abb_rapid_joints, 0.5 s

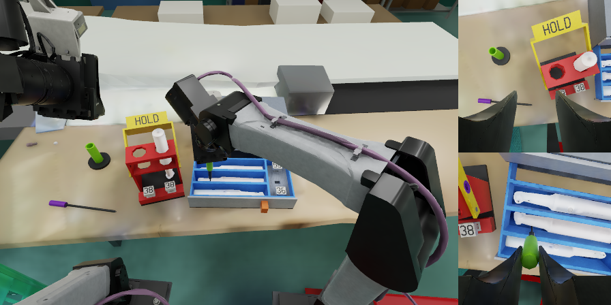R joints 50 99 86 -46 20 30, 296 59 162, 57 15 -80, 24 -97 -1, 17. L joints 11 62 87 -63 5 10, 260 274 333, 79 7 -61, 3 -100 -8, 42. Camera -69 -6 628, 64 3 -77, 7 -100 2
T_ROB_R: MoveAbsJ [49.6,99.1,85.8,-45.7,19.8,30.5], vmax, fine, tool0;
T_ROB_R: g_MoveTo 16.7;
T_ROB_L: MoveAbsJ [11.3,61.7,87.0,-62.8,4.9,9.7], vmax, fine, tool0;
T_ROB_L: g_MoveTo 42.4;

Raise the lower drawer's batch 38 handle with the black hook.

T_ROB_R: MoveAbsJ [52.0,104.1,94.6,-57.6,30.7,55.2], vmax, fine, tool0;
T_ROB_R: g_MoveTo 0.0;
T_ROB_L: MoveAbsJ [9.8,60.2,84.3,-61.1,4.1,11.2], vmax, fine, tool0;
T_ROB_L: g_MoveTo 43.0;
